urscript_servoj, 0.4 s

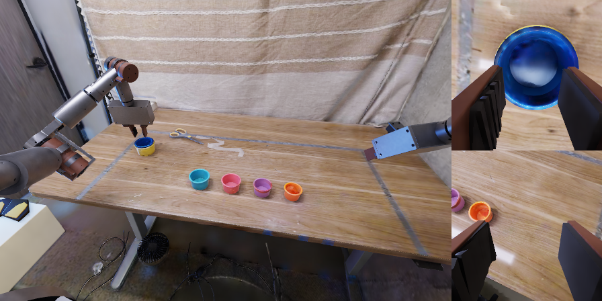R joints -30 78 85 -107 33 123 6, 668 -180 248, 54 34 -77, 54 -84 0, 42. L joints -142 -47 113 -75 -45 107 -35, 741 623 99, 17 5 -98, 31 -95 0, 34. Torso joints 455. Base. Head 20 36. Camera 144 26 558, 76 28 -58, 34 -94 0
servoj([-0.5199, 1.3635, 1.4760, -1.8651, 0.5742, 2.1430, 0.0964]) # right
rq_move(108) # right
servoj([-2.4859, -0.8235, 1.9684, -1.3027, -0.7921, 1.8643, -0.6100]) # left
rq_move(135) # left
set_torso([0.455])
set_base([0.000, 0.000, 0.0000])
set_head([0.3500, 0.6198])

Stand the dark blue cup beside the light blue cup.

rq_move(111) # right
servoj([-2.4558, -0.8272, 1.9665, -1.3089, -0.7891, 1.8378, -0.6100]) # left
rq_move(164) # left
set_base([0.000, 0.000, 0.0002])
